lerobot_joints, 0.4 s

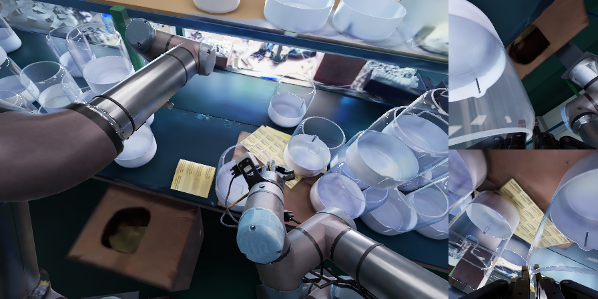R joints 113 -109 150 -174 -130 7, 352 -192 233, 74 -38 -56, 17 91 -39, 8. L joints 63 -56 65 -44 -78 -143, 503 255 228, -62 56 -55, -78 -48 40, 10. Camera 72 5 757, 55 -10 -83, -10 -99 5
{"right_j1.pos": 113.5, "right_j2.pos": -109.3, "right_j3.pos": 150.3, "right_j4.pos": -173.9, "right_j5.pos": -129.8, "right_j6.pos": 7.3, "right_grip.pos": 9, "left_j1.pos": 62.5, "left_j2.pos": -55.5, "left_j3.pos": 64.8, "left_j4.pos": -44.0, "left_j5.pos": -78.4, "left_j6.pos": -142.8, "left_grip.pos": 11}

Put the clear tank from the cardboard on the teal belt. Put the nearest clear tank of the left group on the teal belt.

{"right_j1.pos": 108.3, "right_j2.pos": -110.0, "right_j3.pos": 151.3, "right_j4.pos": -177.1, "right_j5.pos": -126.2, "right_j6.pos": 2.7, "right_grip.pos": 0, "left_j1.pos": 51.5, "left_j2.pos": -70.1, "left_j3.pos": 88.3, "left_j4.pos": -60.2, "left_j5.pos": -55.9, "left_j6.pos": -124.1, "left_grip.pos": 0}
